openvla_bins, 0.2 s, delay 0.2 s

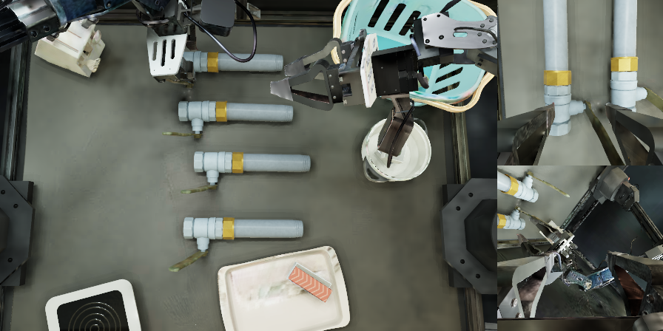R 47 -110 489, -89 11 44, -33 51 -79, 58. L -101 -184 685, 28 23 93, -2 97 -24, 52. Camera 734, 2 -15 -99

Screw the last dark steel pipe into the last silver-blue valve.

128 128 128 128 128 128 231 130 138 130 131 125 128 205
